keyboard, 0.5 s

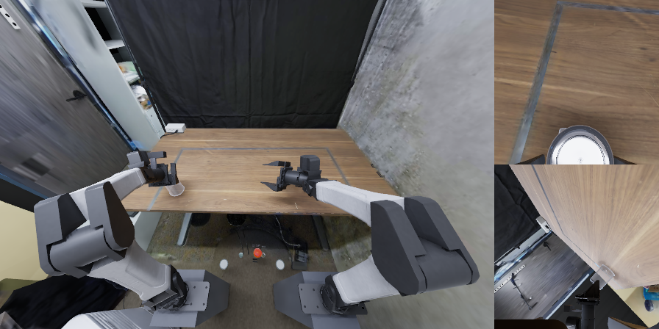R 69 466 384, -75 40 53, -11 71 -70, 74. L -393 561 409, -5 73 68, 100 -2 9, 74. Camera 642, -1 73 69, 100 1 0

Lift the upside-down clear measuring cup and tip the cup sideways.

R> x1 L> d11 r10 s5 k1 q24 j1
